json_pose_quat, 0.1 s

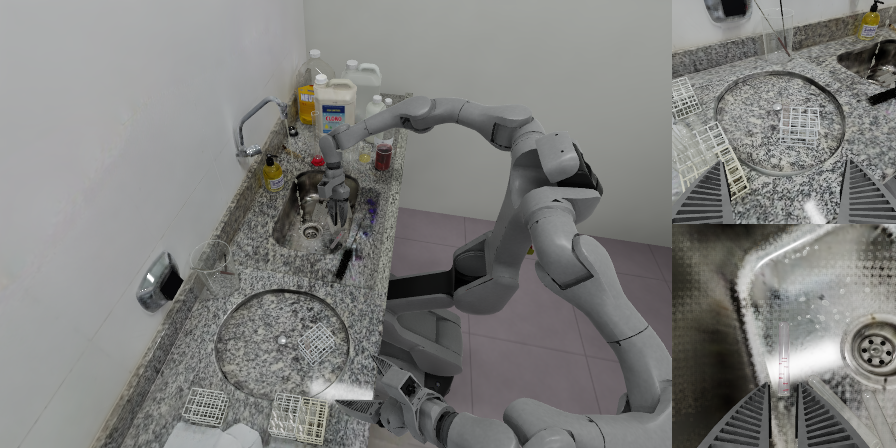R 538 -212 63, -17 36 -92, 92 -29 -28, 26. L 360 467 319, 67 -38 -64, -50 -87 0, 118. Camera 360 724 1153, 13 -64 -75, -98 -20 0
{"right": {"position": [0.538, -0.212, 0.063], "rotation": [0.197, -0.802, -0.562, -0.035], "gripper": 0.026}, "left": {"position": [0.360, 0.467, 0.319], "rotation": [0.109, 0.874, -0.235, 0.411], "gripper": 0.118}}

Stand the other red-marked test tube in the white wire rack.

{"right": {"position": [0.538, -0.211, 0.061], "rotation": [0.199, -0.803, -0.561, -0.036], "gripper": 0.027}, "left": {"position": [0.360, 0.466, 0.319], "gripper": 0.120}}
